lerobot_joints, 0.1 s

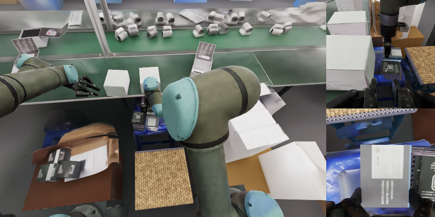R joints 107 -47 103 -146 -91 26, 542 -2 -113, 0 0 -100, 14 99 0, 79. L joints 96 -56 94 -115 -139 -71, 602 300 83, -8 -77 -64, -99 11 0, 30. Camera 74 9 737, 51 -8 -86, -10 -99 4
{"right_j1.pos": 107.1, "right_j2.pos": -47.2, "right_j3.pos": 102.8, "right_j4.pos": -145.9, "right_j5.pos": -90.5, "right_j6.pos": 25.9, "right_grip.pos": 90, "left_j1.pos": 95.9, "left_j2.pos": -56.3, "left_j3.pos": 94.1, "left_j4.pos": -114.6, "left_j5.pos": -138.8, "left_j6.pos": -71.1, "left_grip.pos": 34}

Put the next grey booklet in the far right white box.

{"right_j1.pos": 107.1, "right_j2.pos": -47.3, "right_j3.pos": 102.8, "right_j4.pos": -145.7, "right_j5.pos": -90.5, "right_j6.pos": 25.8, "right_grip.pos": 82, "left_j1.pos": 95.9, "left_j2.pos": -56.3, "left_j3.pos": 94.1, "left_j4.pos": -114.6, "left_j5.pos": -138.8, "left_j6.pos": -71.1, "left_grip.pos": 34}
